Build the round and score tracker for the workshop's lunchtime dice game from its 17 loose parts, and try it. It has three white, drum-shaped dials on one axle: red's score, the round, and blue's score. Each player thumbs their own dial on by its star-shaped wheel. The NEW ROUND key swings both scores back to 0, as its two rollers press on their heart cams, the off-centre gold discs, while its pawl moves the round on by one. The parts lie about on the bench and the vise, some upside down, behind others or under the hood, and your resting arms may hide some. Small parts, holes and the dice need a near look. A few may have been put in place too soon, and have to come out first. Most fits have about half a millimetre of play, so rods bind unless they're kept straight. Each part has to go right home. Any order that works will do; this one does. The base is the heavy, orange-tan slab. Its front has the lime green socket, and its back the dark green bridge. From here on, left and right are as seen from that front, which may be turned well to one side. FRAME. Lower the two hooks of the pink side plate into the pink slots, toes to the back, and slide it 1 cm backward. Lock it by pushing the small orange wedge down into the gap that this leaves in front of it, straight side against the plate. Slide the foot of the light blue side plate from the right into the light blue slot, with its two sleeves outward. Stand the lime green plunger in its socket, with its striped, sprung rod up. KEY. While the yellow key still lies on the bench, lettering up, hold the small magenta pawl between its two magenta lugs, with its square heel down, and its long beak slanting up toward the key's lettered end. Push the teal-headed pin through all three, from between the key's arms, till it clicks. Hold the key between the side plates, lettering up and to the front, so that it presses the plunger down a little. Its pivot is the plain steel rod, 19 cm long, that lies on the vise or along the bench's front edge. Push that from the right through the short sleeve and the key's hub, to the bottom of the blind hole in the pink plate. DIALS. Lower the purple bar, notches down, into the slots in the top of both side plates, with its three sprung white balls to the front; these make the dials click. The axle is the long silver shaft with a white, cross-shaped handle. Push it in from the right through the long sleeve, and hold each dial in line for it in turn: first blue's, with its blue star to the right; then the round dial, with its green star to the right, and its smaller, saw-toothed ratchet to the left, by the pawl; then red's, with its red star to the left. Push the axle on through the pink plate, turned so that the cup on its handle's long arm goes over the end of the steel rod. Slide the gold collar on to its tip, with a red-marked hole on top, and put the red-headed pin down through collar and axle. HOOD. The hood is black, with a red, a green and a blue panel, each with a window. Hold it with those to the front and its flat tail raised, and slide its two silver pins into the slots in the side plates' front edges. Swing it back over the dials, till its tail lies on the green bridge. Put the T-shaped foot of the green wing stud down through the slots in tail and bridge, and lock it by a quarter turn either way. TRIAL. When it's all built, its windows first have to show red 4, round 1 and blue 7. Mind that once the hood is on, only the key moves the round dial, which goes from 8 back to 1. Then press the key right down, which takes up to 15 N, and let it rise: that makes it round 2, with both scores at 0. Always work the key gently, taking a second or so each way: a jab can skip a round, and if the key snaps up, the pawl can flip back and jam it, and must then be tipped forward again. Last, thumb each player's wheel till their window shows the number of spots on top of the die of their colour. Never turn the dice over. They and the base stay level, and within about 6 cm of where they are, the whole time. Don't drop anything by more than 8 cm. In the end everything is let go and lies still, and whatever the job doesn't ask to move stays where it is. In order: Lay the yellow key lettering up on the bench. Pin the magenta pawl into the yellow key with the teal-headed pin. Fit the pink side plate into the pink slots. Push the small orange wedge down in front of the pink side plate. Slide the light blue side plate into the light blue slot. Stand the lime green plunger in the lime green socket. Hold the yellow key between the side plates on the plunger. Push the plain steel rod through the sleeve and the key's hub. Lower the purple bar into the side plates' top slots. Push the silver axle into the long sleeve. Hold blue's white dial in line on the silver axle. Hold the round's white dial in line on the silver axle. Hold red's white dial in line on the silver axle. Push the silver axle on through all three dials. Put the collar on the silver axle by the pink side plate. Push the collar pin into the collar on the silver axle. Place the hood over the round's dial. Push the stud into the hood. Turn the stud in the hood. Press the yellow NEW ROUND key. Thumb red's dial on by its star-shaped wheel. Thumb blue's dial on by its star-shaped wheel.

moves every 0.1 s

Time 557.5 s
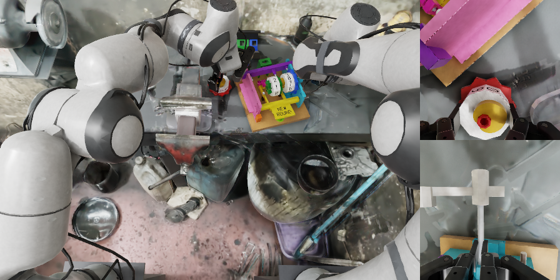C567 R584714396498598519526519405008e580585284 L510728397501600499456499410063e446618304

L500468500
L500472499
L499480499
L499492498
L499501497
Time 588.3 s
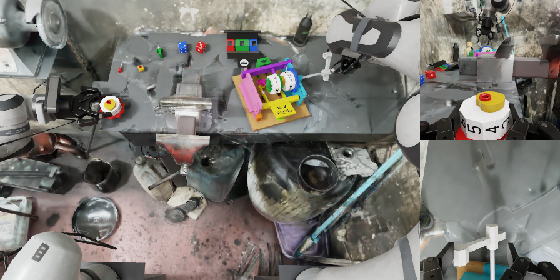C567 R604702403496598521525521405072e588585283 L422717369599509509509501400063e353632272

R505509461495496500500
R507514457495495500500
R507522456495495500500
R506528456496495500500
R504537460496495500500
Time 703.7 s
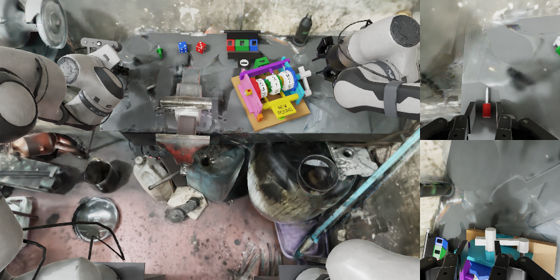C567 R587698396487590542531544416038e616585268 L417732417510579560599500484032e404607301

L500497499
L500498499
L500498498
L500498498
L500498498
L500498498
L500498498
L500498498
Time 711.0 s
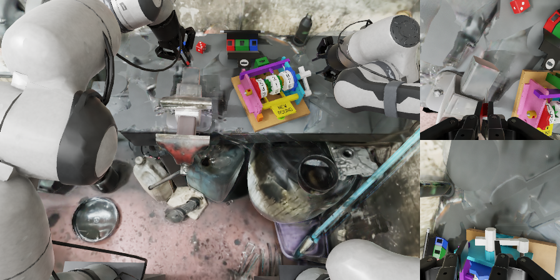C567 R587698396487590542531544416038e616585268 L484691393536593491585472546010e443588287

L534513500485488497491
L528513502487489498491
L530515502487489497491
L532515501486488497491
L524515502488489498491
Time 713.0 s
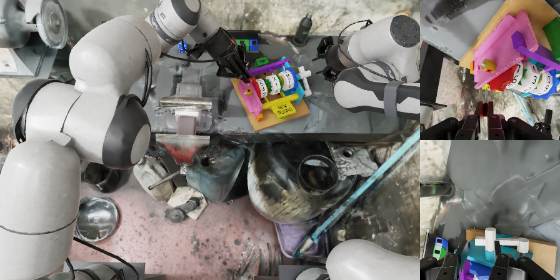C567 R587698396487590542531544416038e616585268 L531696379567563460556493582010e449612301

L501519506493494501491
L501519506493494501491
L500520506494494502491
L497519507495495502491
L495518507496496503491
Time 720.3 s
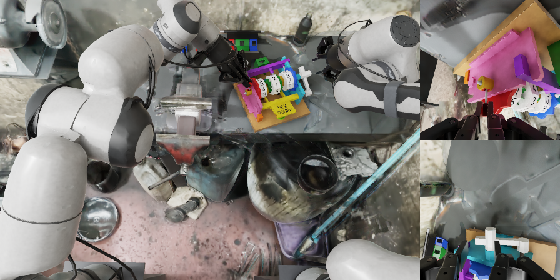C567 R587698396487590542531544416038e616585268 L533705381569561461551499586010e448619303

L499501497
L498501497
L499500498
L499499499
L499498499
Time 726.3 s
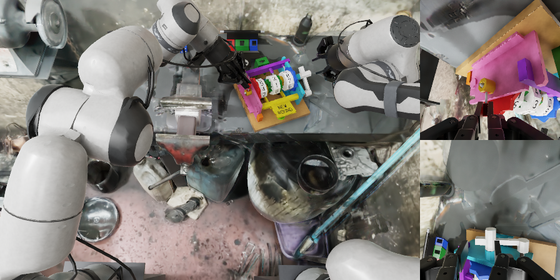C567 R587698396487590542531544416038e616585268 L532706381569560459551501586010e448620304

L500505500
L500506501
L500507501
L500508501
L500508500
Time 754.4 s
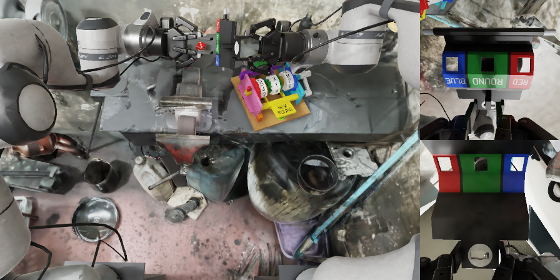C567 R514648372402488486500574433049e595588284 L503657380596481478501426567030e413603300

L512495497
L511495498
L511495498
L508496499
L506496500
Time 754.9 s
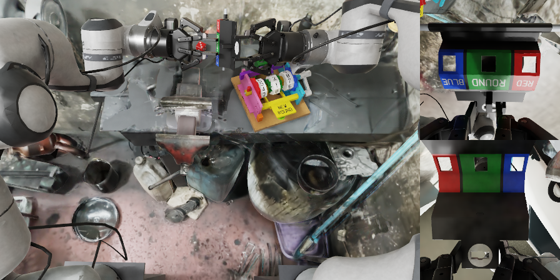C567 R514648372402488486500574433049e595588284 L506656379596481478501426567030e414601299

L503497501
L502497502
L502498501
hold
hold
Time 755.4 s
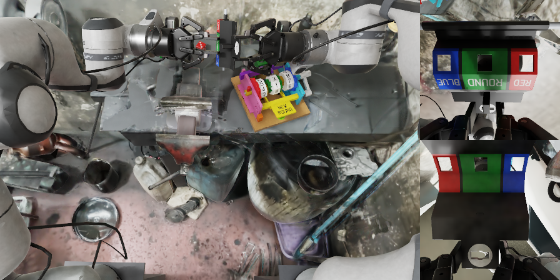C567 R514648372402488486500574433049e595588284 L507655379596481479501426567030e415600299

hold
hold
hold
hold
hold
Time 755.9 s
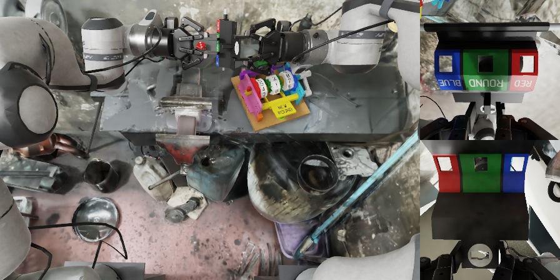C567 R514648372402488486500574433049e595588284 L507655379596482479501426567030e415600299

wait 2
L505498499
L509497499501499499500
L510497499
L510498498
L510498498
L508498498
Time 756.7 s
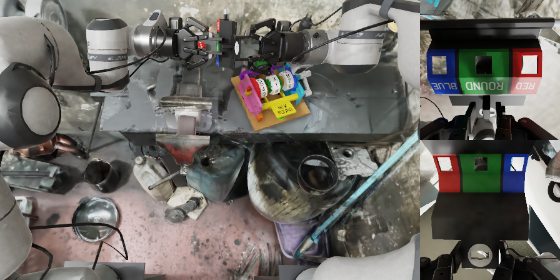C567 R514648372402488486500574433049e595588284 L510655379596481479500425566030e417600299

L509498499
L509498499
L509498499
L507498499
L505498500
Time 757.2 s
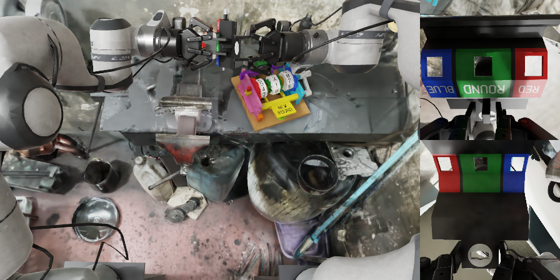C567 R514648372402488486500574433049e595588284 L513654378596482479500425566030e418599298

L503499500
L502499500
L502499500
L502499500
L501498501
L500498501
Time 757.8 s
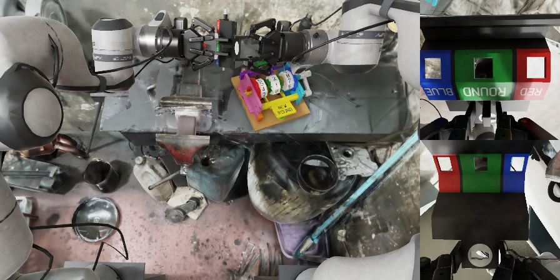C567 R514648372402488486500574433049e595588284 L514654378596482479500425566030e418599298

L498498501
L497499500
L498500500
hold
hold
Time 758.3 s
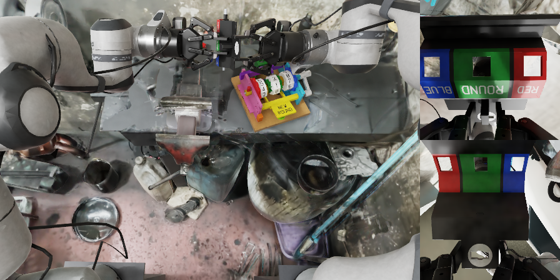C567 R514648372402488486500574433049e595588284 L513654378596481480499425566030e417599298

L501500499500501500470
L501500499500501500470
L500501500500501500473
L500501500500501500484
L500501500500500500489
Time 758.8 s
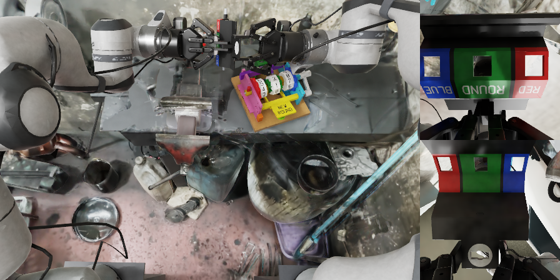C567 R514648372402488487500574433049e595588284 L513654378596481480499425566011e417599298

L500501500500500500489
L500501500500500500489
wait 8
R500500500500500500517
R500500500500500500517
R500500500500500500517
R500500500500500500512
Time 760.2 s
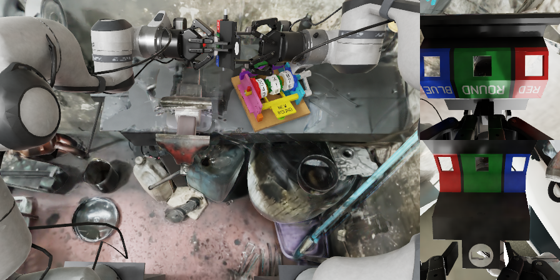C567 R514648372402488486500574433065e595588284 L514654378596481480499425566011e417599298

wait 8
R502500500
R504500501
R519502503
R530503504
R538504504
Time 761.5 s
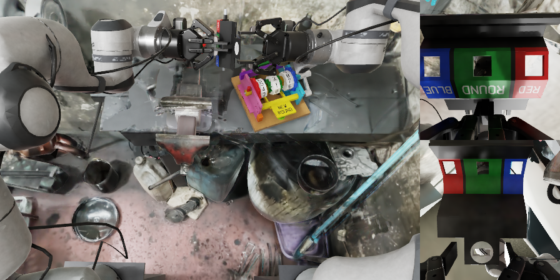C567 R518649373401490488501575434066e596588284 L513654378596481480499425566011e417599298

R537502503
R532502503
R525502503499498502500
R519503502499498502500
R516503502498497502500
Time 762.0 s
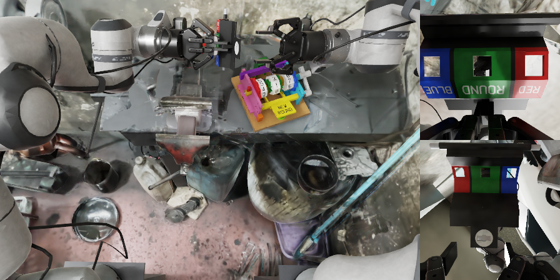C567 R528650374401491489501575434066e599589284 L513654378596481480499425566011e417599298

R514502502498497503500
R514502502498498503500
R514502502498498503500
R515502501498498502500
R513501501498498502500
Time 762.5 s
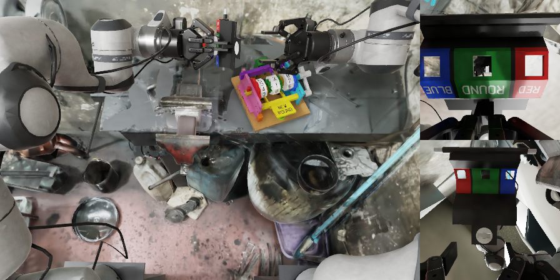C567 R532651374401490488500575434066e601590284 L513654378596481480499425566011e417599298

R510500500498498502500
R507500500499497502500
R505500499499497502500
R504501500498498502500
R504501500498498502500
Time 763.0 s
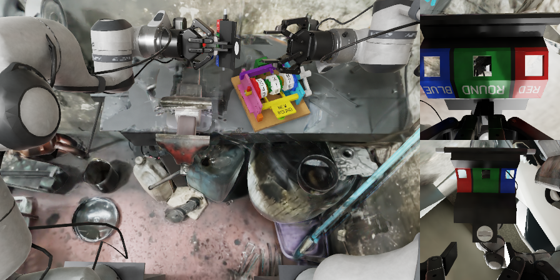C567 R533650374401490488501575434066e601591284 L513654378596481480499425566011e417599298

R504501500498498502500
R503500500
R502500501
hold
R499498500
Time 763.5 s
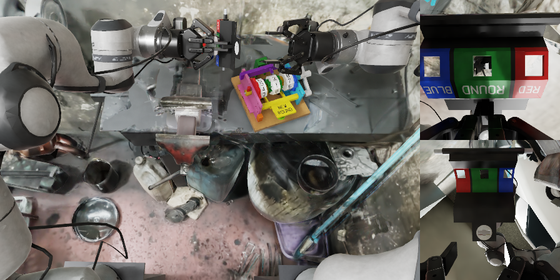C567 R534651375402488486501574433066e602593286 L513654378596481480499425566011e417599298

R498498499
R499498499
hold
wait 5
R501500495503500493500
R503501491506500485500
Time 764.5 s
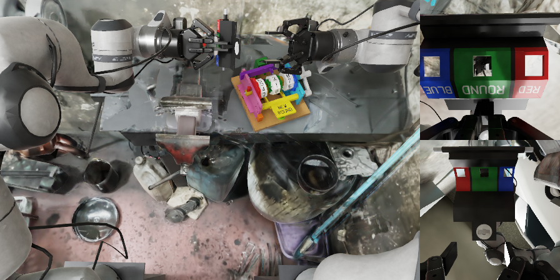C567 R534651374402490485503575433066e602592285 L513654378596481480499425566011e417599298

R506501487509500479500
R508501486511502475500
R512502483512503473500 L503500497505503506490
R515505481513503472500 L507501495510505511490
R520508479514503472500 L509502493515508516490
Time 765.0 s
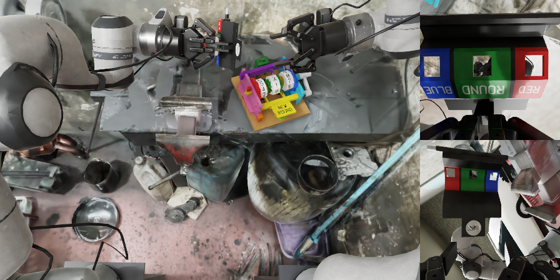C567 R539650370403519484525578442066e597582276 L514655377596486476504422563011e418599298

R523510478514502472500 L510502493518509519490
R528511478514502473500 L509501493519510520490
R531511478515502474500 L507501494520510521490
R537510478515502474500 L506503494520511520490
R541510478515501474500 L505504495520511519490
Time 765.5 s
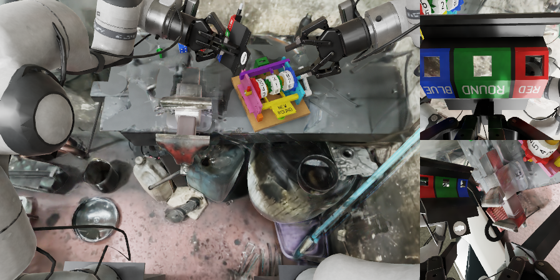C567 R551652363415551489550572452066e589571262 L519655375592514463530414541011e424596296

R544509479515501475500 L504505496519511517490
R546509481514500476500 L503505498518511515490
R537508484512500481500 L501505499515508512490
R538508486511499483500 L501505500514508511490
R540508487511499484500 L500506499514509510490
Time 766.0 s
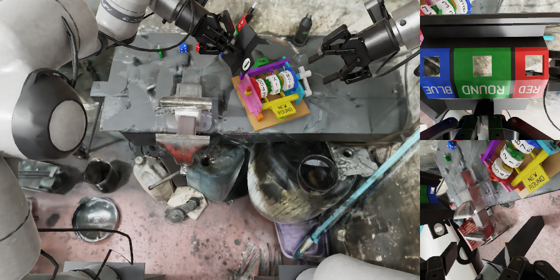C567 R567654357432573496568561459066e583566251 L521656374582536456548414520011e429595295

R542508488511499484500 L500506499514509510490
R545507489511499484500 L501505499514510509490
R546506489511499484500 L501506500514510508490
R548505490511498484500 L501506500515511508490
R535504492509498488500 L499505501511509506490
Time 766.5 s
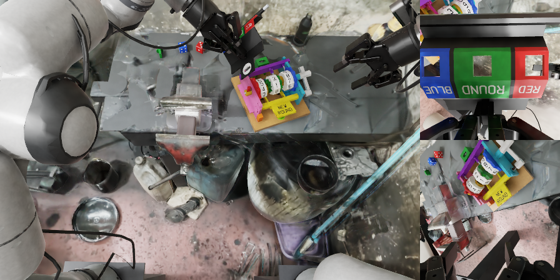C567 R584656354447585503578550464066e580564244 L523657373572551454558419501011e434595295

R535504492509498489500 L499505501511509505490
R538505493509498488500 L499506501511510505490
R545506493509498487500 L499508501512512506490
R535504493507498490500 L499507501509510505490
R536503494507497490500 L499506501509510505490
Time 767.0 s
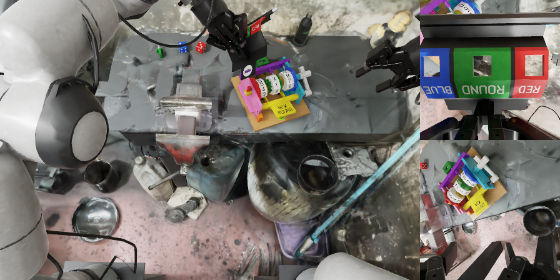C567 R598657352459591509584541466066e579563241 L525658373564562454563424485011e437596295

R539504495507497490500 L499507500510511505490
R545504495508497489500 L498507500511513506490
R535504496507497491500 L497506499508511505490
R536503496506497493500 L498505499508512505490
R538503496505497495500 L497506500509513505490
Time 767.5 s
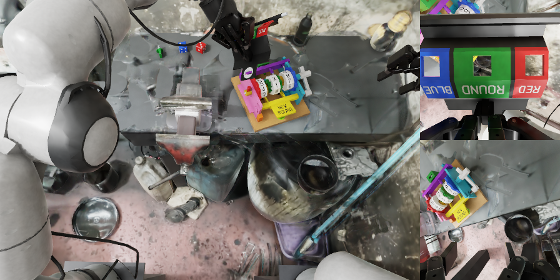C567 R612657351468594513588534468066e579563239 L526660372554572455566431469011e441597294

R544503496504497495500 L498507501510514505490
R536503499504497497500 L497506501507511504490
R523502503503496498500 L499506500509514505490
R511503507503496499500 L499508501511517507490
R505503508502496499500 L500509501514520508490
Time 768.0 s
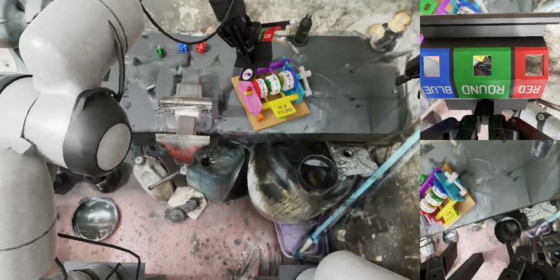C567 R622657348471595514589532468066e581563239 L528661372542581458564441451011e446599295

R503503507502496499500 L503509501515522509490
R503503507502496499500 L503509502515523509490
R503503507502496499500 L503509503514524509490
R502502507502497499500 L502509504514524509490
R501502506 L502510505513524509490
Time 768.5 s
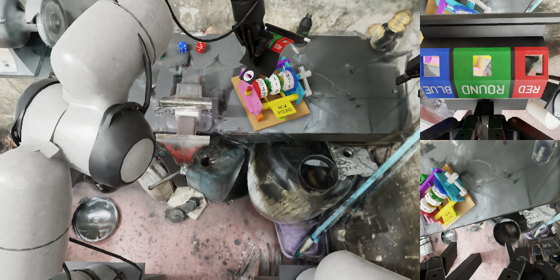C567 R622658349471595515590532471066e581563240 L532664372522592467553460425011e454603293

R500501504 L501510506513524509490
L501510506513524509490
L501510506512524509490
L501510506512525509490
L502510507511525509490
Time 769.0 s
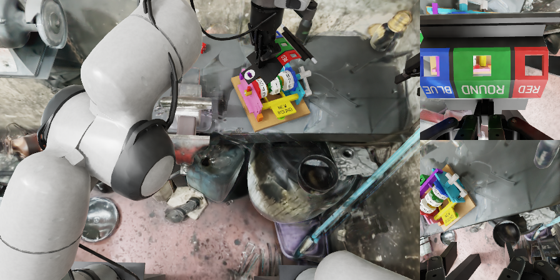C567 R622658350472595515591532472066e582563241 L535667372503598479533479408011e462606291

L502511508511525509490
L503511509511525509490
L504511510512525509490
L505512511512525509490
L504512510511526510490
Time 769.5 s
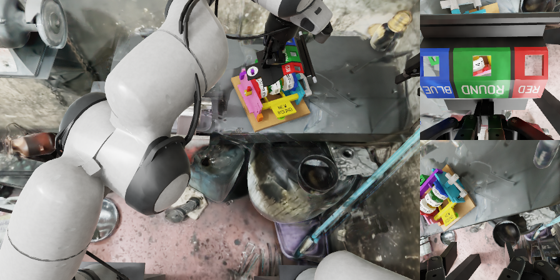C567 R622658350472595515590532472066e582563241 L539669374488599496506496400011e468607287

L503513509510526511490
L502512508510526511490
L501512508509525510490
L499511507508522510490
L496508505506519509490
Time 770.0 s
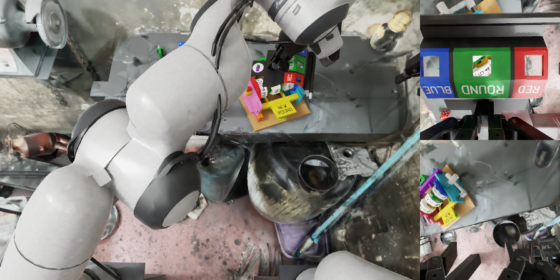C567 R622658350472595515590532472066e582563241 L544674376478597513478508403011e473607283

L494505504505518509490
L494503504505518509490
L494503504506518509490
L493502502504514507490
L491502500502510506490
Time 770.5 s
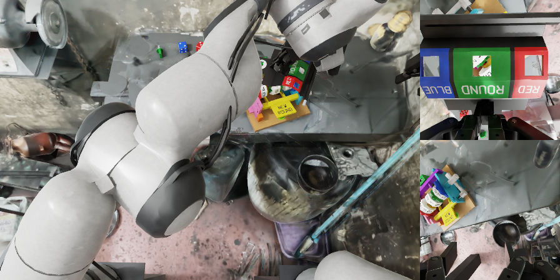C567 R622658350472595515591532472066e582563241 L546675378474594524462513408011e474606281

L489500499500507504490
L488499500500505503490
L488499500500504502490
L488499500500504502490
L489501498499503502490
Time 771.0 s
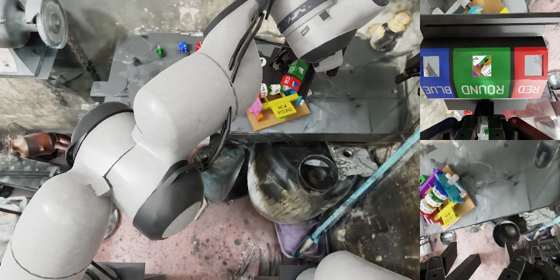C567 R622658350472595515591532472066e582563240 L545674378473593526458514410011e474604280

L491505497498502502490
L494508496
L498509497
L500507498
L502503499
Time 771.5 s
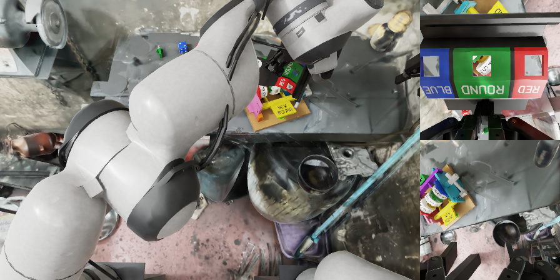C567 R622658350472595515591532472066e582563240 L542675377472593525457511411011e473602279

L503500500
L503498501
L502498501
L502498502
L501499502
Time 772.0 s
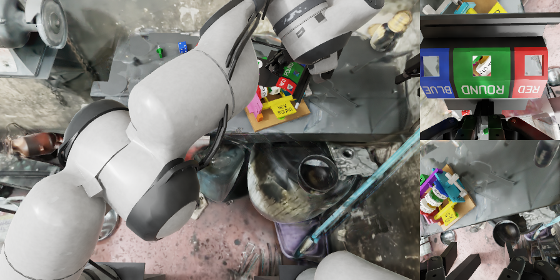C567 R622658350472595515591532472066e582563240 L543675377472593525456511411011e472602279

L501499501
hold
hold
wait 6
L503504502503506504490
L506505505506513507490
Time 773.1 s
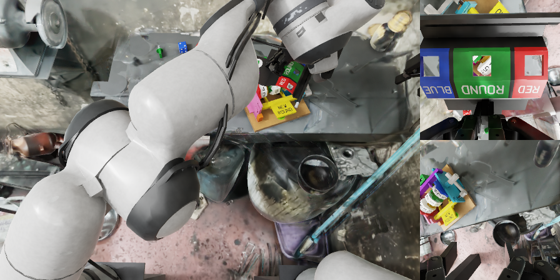C567 R622658350472595515590532472066e582563240 L543675378472592527455512412011e473602279

L510507506508519510490
L514509505509523511490
L513510505509524511490
L512510506509525512490
L509509507509525513490
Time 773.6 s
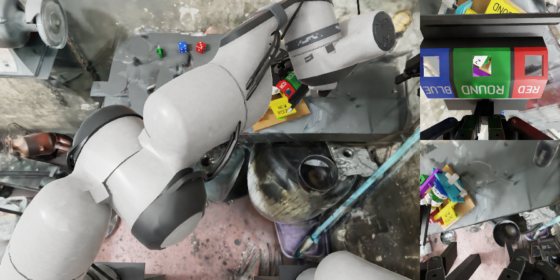C567 R622658350472595515590532471066e582563240 L549678381469584545432513428011e475602277

L506507508509524514490
L506506508509523515490
L506505508510523515490
L506504508510523516490
L506505508511523516490
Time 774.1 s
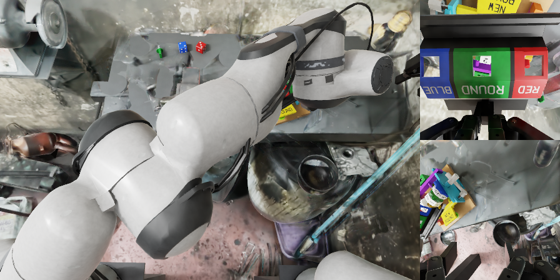C567 R622658350472595515590532471066e582563240 L553681384469571563414507450011e478603274

L505510508510520515490
L504516507509518514490
L501523506506512510490
L499527505503508506490
L497526505501505503490
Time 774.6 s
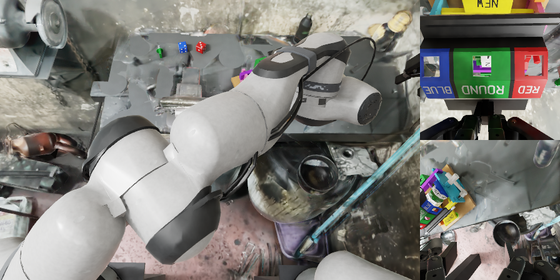C567 R622658350472595515590532471066e582563240 L554688386471561574407499464011e480605273

L497522505501503501490
L497513504
L498509504
L499507504
L499508505
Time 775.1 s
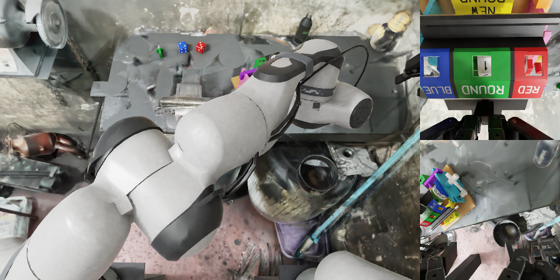C567 R622658350472595515590532471066e582563240 L553693387471561574406498465011e481607274

L499509505
L499510506
L499510506
L500508506
L501505506
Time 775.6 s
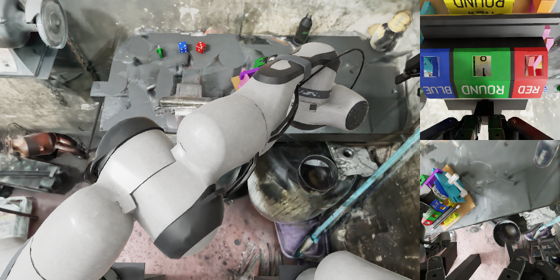C567 R622658350472595515590532471066e582563240 L553697388471561574406498465011e481609275

L501502505
L501500505
L501500505
L501500504
L500500503
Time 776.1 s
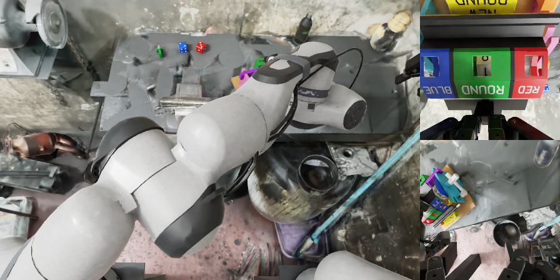C567 R622658350472595515590532471066e582563240 L553697389472561574406499466011e481609275

hold
hold
L500500498
L500500498
L499500498
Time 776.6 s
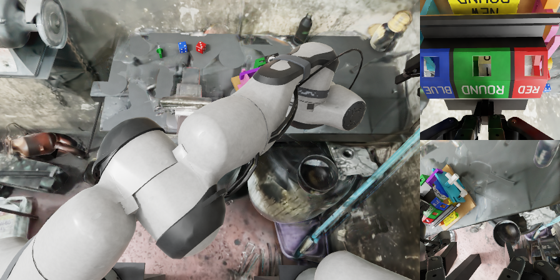C567 R622658350472595515590532471066e582563240 L554697389473560575406499467011e482609275

L498500499
L498500499
L498500499
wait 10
L498500502
L498501504
L497502506
L497502507
L498502506
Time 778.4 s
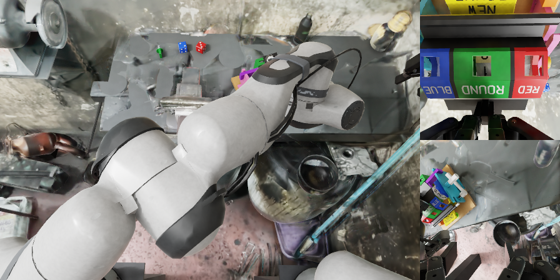C567 R622658350472595515590532471066e582563240 L552697390472560575406499466011e482609275

L499502505
L501502504
L501502503
L501502503
L501502502
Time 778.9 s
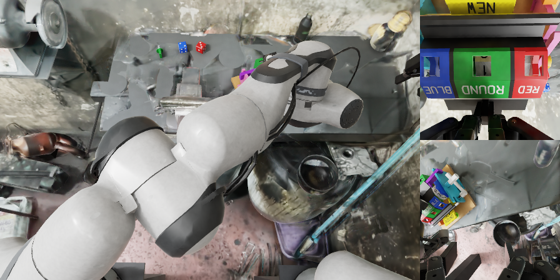C567 R622658350472595515590532471066e582563240 L552697391472560575406499466011e481609275

L501502502
L501502501
L502502501
L502502501
L502502501
L502501501
L502500501
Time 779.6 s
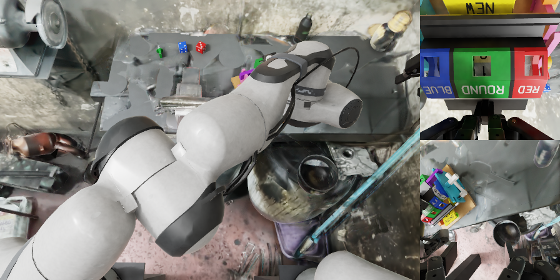C567 R622658350472595515590532471066e582563240 L552697391473560575406499466011e481609275

L502500501
L502499501
hold
L501500501
L501500502
